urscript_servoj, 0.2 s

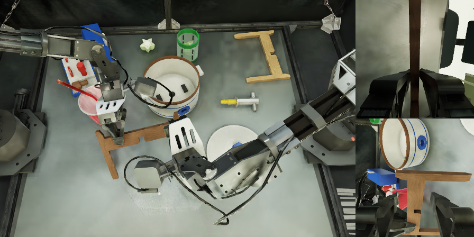R joints 29 20 -4 -49 82 19, -66 -13 180, 67 32 -67, -63 -24 -74, 48. L joints 14 1 28 -44 68 28, -51 124 133, -63 -18 -76, -76 -8 65, 12. Camera -317 -14 778, 44 -1 -90, -3 -100 0
servoj([0.4977, 0.3572, -0.0750, -0.8560, 1.4348, 0.3244]) # right
rq_move(28) # right
servoj([0.2420, 0.0195, 0.4924, -0.7637, 1.1929, 0.4921]) # left
rq_move(199) # left

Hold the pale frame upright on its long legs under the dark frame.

servoj([0.5059, 0.2833, 0.0291, -0.8049, 1.4275, 0.1575]) # right
rq_move(27) # right
servoj([0.2181, -0.0060, 0.4425, -0.6765, 1.2326, 0.5728]) # left
rq_move(255) # left
